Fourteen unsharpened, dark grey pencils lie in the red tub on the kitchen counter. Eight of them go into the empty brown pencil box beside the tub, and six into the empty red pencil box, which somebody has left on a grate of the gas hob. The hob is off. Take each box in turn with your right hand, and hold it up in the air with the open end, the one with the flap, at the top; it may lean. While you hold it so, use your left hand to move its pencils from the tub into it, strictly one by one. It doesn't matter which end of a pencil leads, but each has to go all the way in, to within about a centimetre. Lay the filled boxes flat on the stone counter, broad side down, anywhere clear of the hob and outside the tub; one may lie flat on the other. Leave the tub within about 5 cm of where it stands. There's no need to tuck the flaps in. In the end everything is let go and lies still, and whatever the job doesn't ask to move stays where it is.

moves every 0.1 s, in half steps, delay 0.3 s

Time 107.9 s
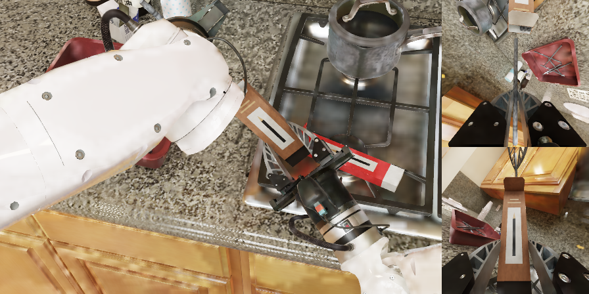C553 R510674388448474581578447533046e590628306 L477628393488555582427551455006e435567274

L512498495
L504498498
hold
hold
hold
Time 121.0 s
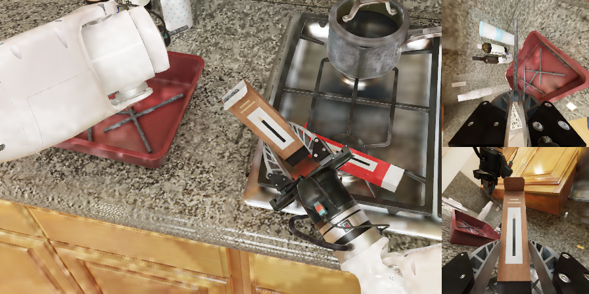C553 R510674388448474581578447533046e590628306 L444653409473569567535572440006e425580295

L519454481497530526494
L523454481497530526494
L523452481497530526494
L523452481497530526494
L523452481497530526494
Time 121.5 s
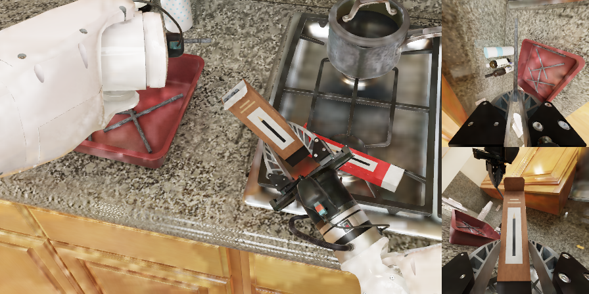C553 R510674388448474581578447533046e590628306 L452640405479564574495575434006e434570282

L525454481497530524494
L525454481499530524494
L525454481499530526494
L527456481497530526494
L529454481497530526494e495496476
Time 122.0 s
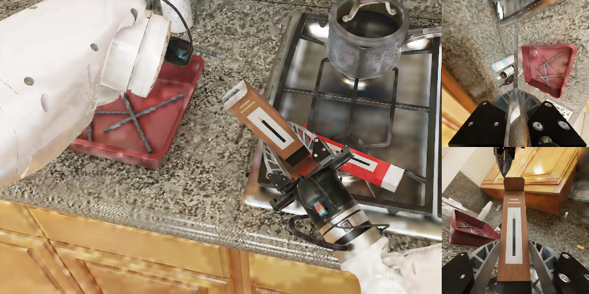C553 R510674388448474581578447533046e590628306 L459630400485562577463569437006e437567273

L533454482499528524494e493498480
L537458482499526520494
L525472487501516512494
L514482493502508506494
L512492495500504504494
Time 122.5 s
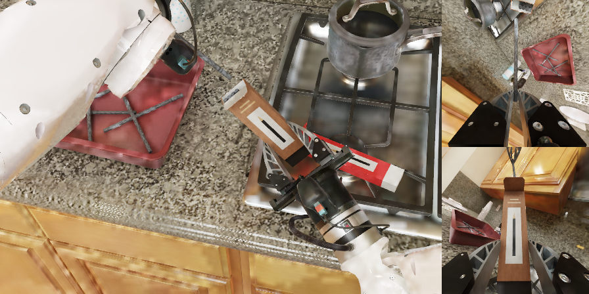C553 R510674388448474581578447533046e590628306 L467619395492561579433555450006e437565266

L512494493500504504494
L506494496
hold
hold
hold
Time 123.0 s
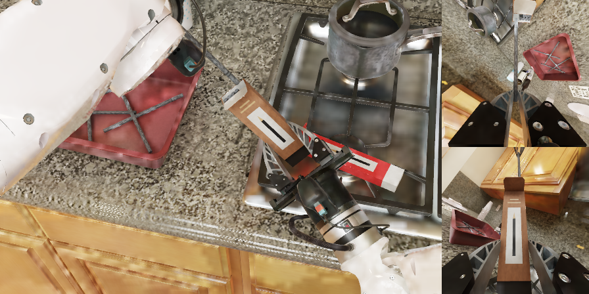C553 R510674388448474581578447533046e590628306 L472615393496561579425550457006e438565264

hold
L502506500
L506510502
L510514502
L510516502
L510516500
L508512500
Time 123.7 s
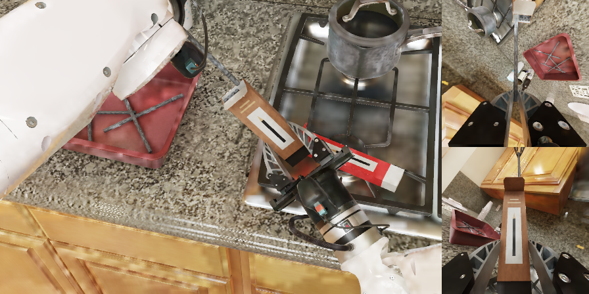C553 R510674388448474581578447533046e590628306 L472616393495561579425550457006e438565264

L508512500
L508512500
L508510500
L504504502
hold
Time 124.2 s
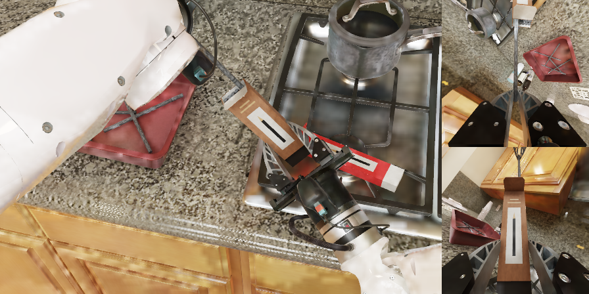C553 R510674388448474581578447533046e590628306 L474619393495561579425550457006e439565265

hold
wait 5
L516524497
L532546496
L544566492
L542566492
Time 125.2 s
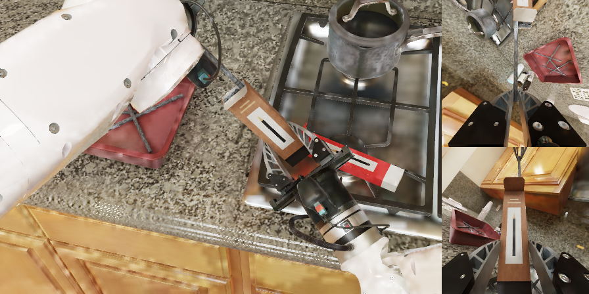C553 R510674388448474581578447533046e590628306 L475620393495560580425550457006e440565266

L540562492
L538560492e511506529
L536552492e509508530
L532548492
L526536495
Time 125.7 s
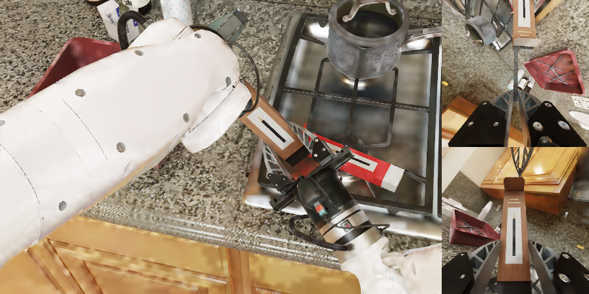C553 R510674388448474581578447533046e590628306 L485634392495560580425551457006e446565270

L518528495
L514522495
L512520495
L512518495
L510516498
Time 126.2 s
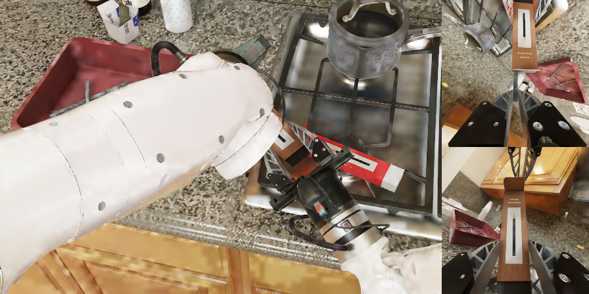C553 R510674388448474581578447533046e590628306 L491642391495560580425550457006e449566275

L510516498
L510516498
L510516496
L506510496
L502506498
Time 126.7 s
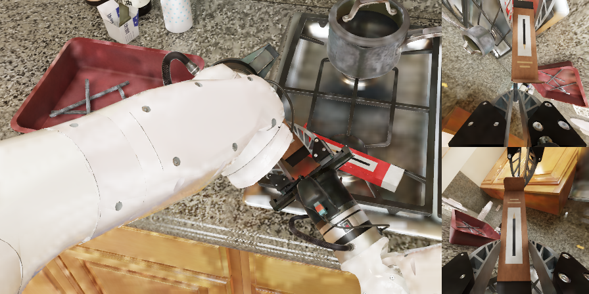C553 R510674388448474581578447533046e590628306 L493646391495560580425550457006e451567277

hold
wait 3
L500500498498500498514
L500500498498500498511
L500500500500500500508
hold
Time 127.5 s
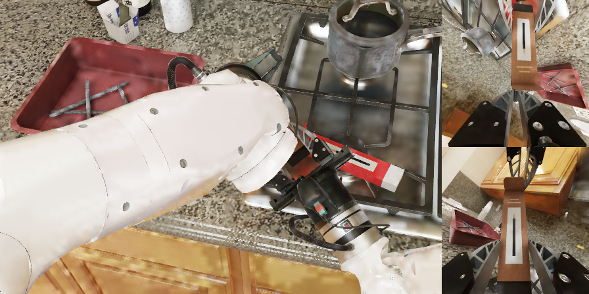C553 R510674388448474581578447533046e590628306 L494647391495561579425550457006e451567278

hold
hold
L482484491
L465468484
L443464481
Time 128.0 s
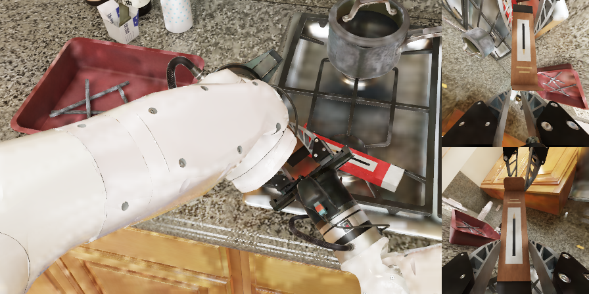C553 R510674388448474581578447533046e590628306 L494648391496561579425550457016e451567277

L435472481
L435480481
L433486485
L427492486e439504473
L427494488e439508475
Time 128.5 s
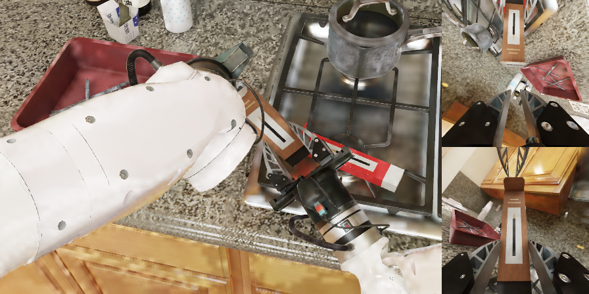C553 R510674388448474581578447533046e590628306 L485641387496561579425550458016e444565271

L429500487
L426502492
L428502494
L428504494
L428506494
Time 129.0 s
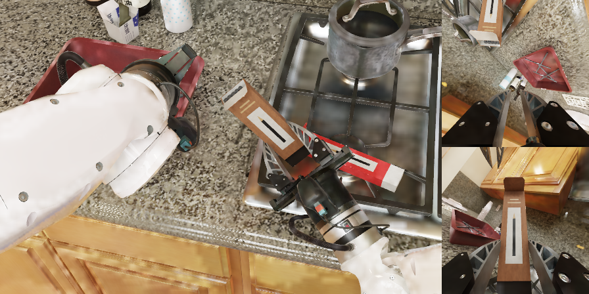C553 R510674388448474581578447533046e590628306 L468638384496561579425550458016e430566264

L428508494e449520478
L432508495e451520482
L440510497
L450508498
L460506498
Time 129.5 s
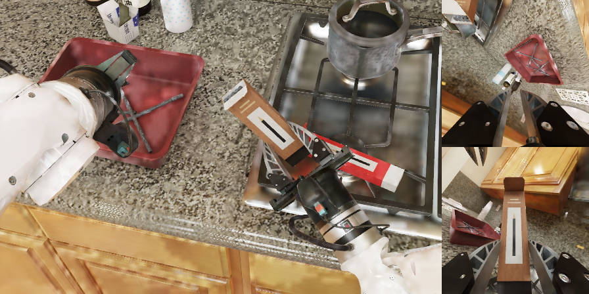C553 R510674388448474581578447533046e590628306 L450639384496560580424550458016e419569257

L472504497
L478504499
L480504499
L482504499
L484502501
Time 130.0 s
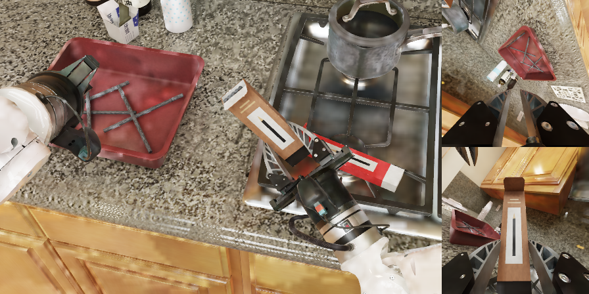C553 R510674388448474581578447533046e590628306 L438640383495561579425550457016e413573254

L486502501
L484500501
L484498501
L490498500
hold
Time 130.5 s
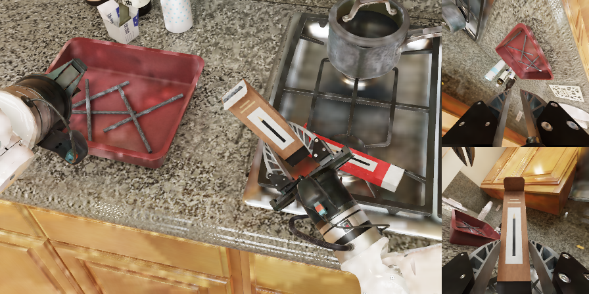C553 R510674388448474581578447533046e590628306 L434641383495561579425550457016e411574253

hold
hold
R492500504492504502490
R484500509484510505490
R468498508476514509490
R462502508470518509490e492498504
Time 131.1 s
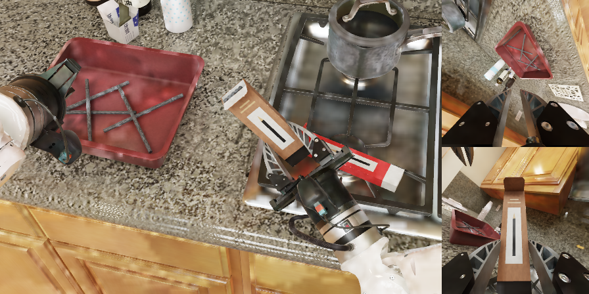C553 R511674388448475582578447533046e590628306 L432641383496561579425550457016e410574252

R458504508468518510490e490502506
R464506510469518512490
R462508508468518510490
R462508510468520510490
R464508510470520509490
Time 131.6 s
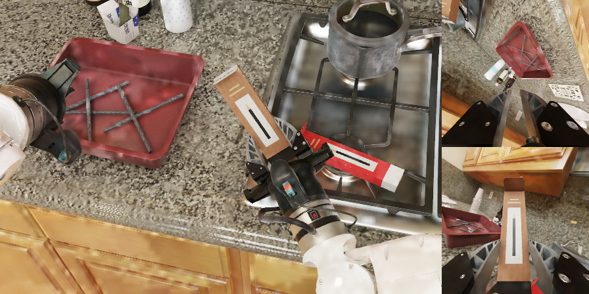C553 R504676391464493593587461531046e587627308 L432641383496561579425550457016e410574252

R467512512470520509490e467512520
R471516513468520510490e467516518
R471516513469520512490
R475516513470520509490
R477520513470522509490
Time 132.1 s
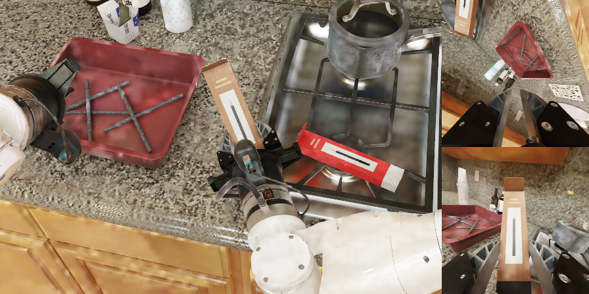C553 R496680394481519596594476523045e577627313 L432641383496561579425550457016e410574252

R479524513470522509490
R479524513468522510490
R485526513468522510490
R485526513470522509490
R489532511468522510490
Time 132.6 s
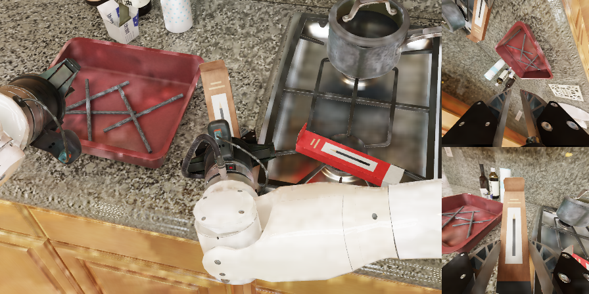C553 R490686396494542590599488512045e567629318 L432641383496561579425550457016e410574252

R489530511468522510490e448494507
R494530510468524508490e446490505
R495528512470522507490
R496534510474520507490
R498538508478518507490
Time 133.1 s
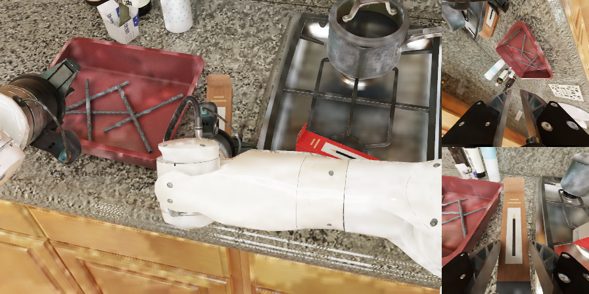C553 R485695397506570572600498493045e554630320 L432641383496561579425550457016e410574252

R500526504486512505490
R502520504494506502490e484488499
R498520502e486486499
R500518504500502498490
R500516504
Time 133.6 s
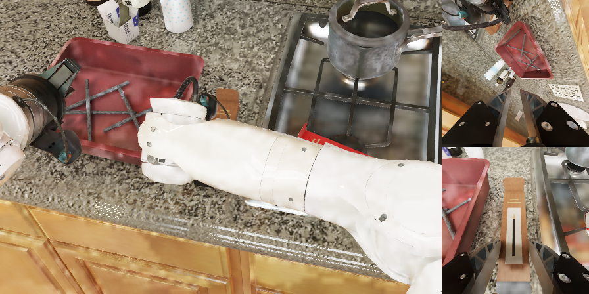C553 R484703399511582556598500480045e544632321 L432641383496561579425550457016e410574252

R500516500
R500516500
R500516500
R500514500e494490498
R500510502e494486498
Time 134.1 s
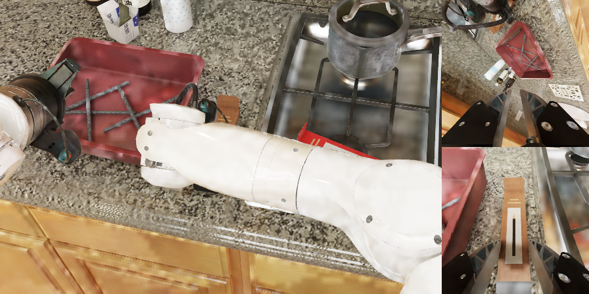C553 R484707399512582556598500479045e542631321 L432641383496561579425550457016e410574252

R500502504
hold
hold
hold
hold
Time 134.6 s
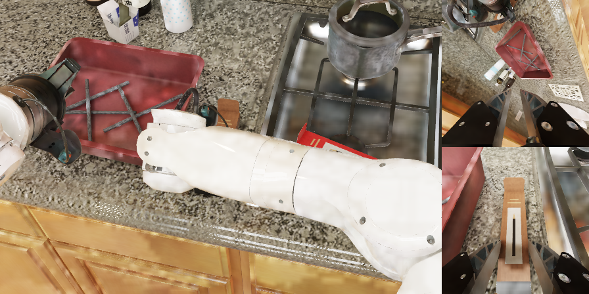C553 R484709399512582556598500479045e541631321 L432641383496561579425550457016e410574252

hold
hold
hold
R500500500498500500517
R500500500498500500517
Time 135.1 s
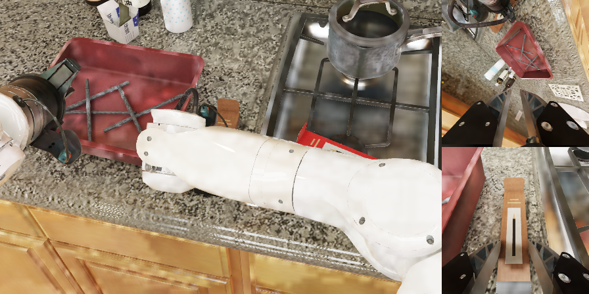C553 R484709399512582556598500479046e541631321 L432641383496561579425550457016e410574252

R500498500500500500513
hold
hold
hold
hold
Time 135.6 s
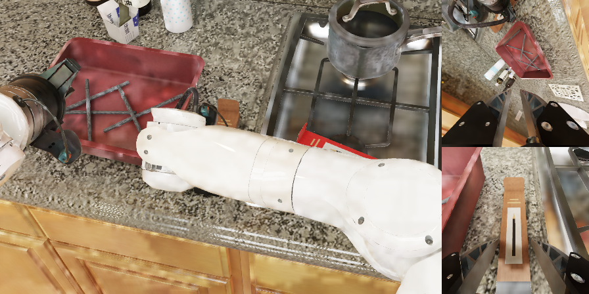C553 R483709399512583555598500479061e541630321 L432641383496561579425550457016e410574252

R508476500500496500500
R512452499500490500500
R520434497500478500500
R525432489498468498500
R541438488498464498495
R545446484498460500495
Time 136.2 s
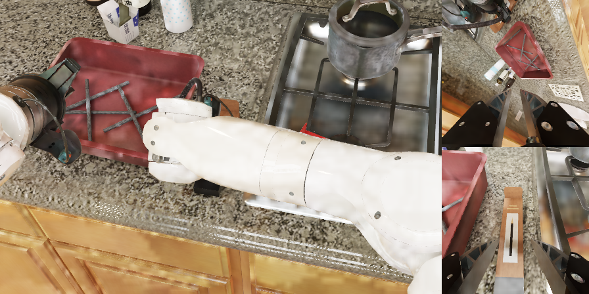C553 R486703399509583556599500484061e546627320 L432641383496561579425550457016e410574252

R555458483498462498500
R555464483498462498500
R535480488498474500500
R541484488498476500500
R549484484498468498500
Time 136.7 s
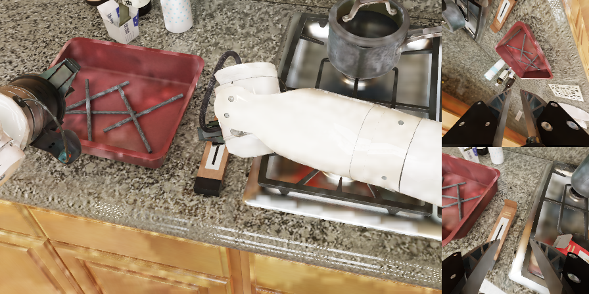C553 R498689397492584554599498517057e568618315 L432641383496561579425550457016e410574252

R548484494500478498500e551506474
R539490488498476500500e547510474
R551494481496468500500
R552496491498480500500
R543500488498478500500
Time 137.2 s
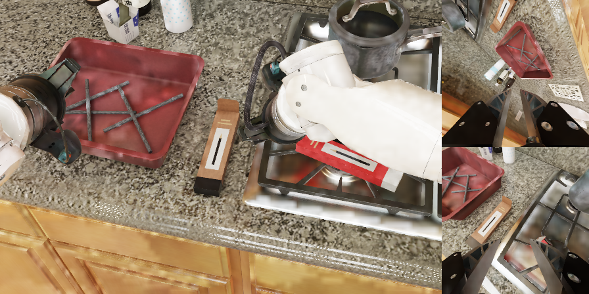C553 R509684395482584551593497537057e582617309 L432641383496561579425550457016e410574252

R553500483498468500500e538496466
R552500491498478500500e527480471
R554502491498476498500
R561506487498468498500
R558508493498480498500
